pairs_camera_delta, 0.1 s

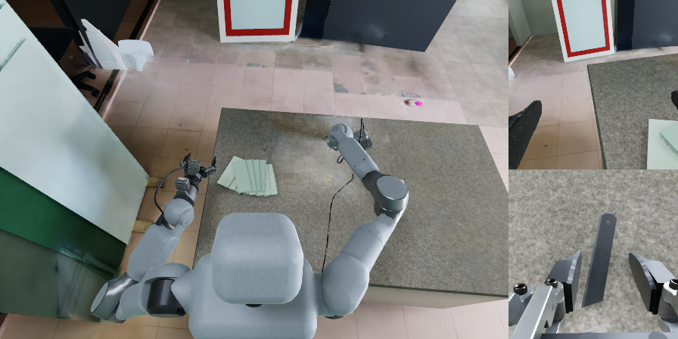R 529 -52 1356, 59 32 74, 18 84 -50, 44. L -210 -61 1155, 15 -69 71, 99 15 -6, 100. Camera 1149, 2 -52 -86

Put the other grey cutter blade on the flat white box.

R: position x=+4 y=+2 z=+6 rotation rx=-0.3 ry=+0.0 rz=+0.0 grip=+1
